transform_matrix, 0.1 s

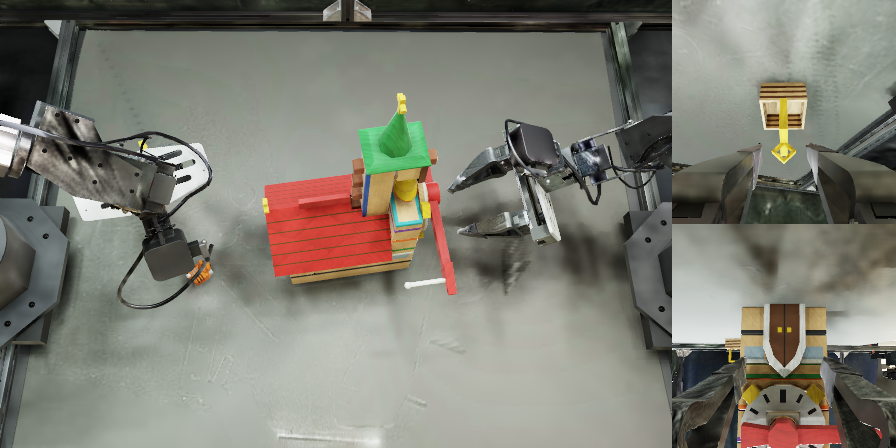R 75 -147 69, -12 86 -50, -99 -14 0, 54. L 108 250 102, 46 20 -87, -40 92 1, 33. Camera -267 12 839, 38 0 -92, 1 -100 0
right matrix: 0.074 -0.990 -0.123 0.075 -0.491 -0.144 0.859 -0.147 -0.868 -0.003 -0.497 0.069; gripper: 0.054
left matrix: -0.797 -0.395 0.457 0.108 -0.338 0.919 0.204 0.250 -0.501 0.008 -0.866 0.102; gripper: 0.033

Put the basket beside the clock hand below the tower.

right matrix: 0.075 -0.989 -0.124 0.075 -0.491 -0.145 0.859 -0.147 -0.868 -0.003 -0.497 0.069
left matrix: -0.796 -0.396 0.457 0.114 -0.339 0.918 0.205 0.252 -0.501 0.008 -0.866 0.090
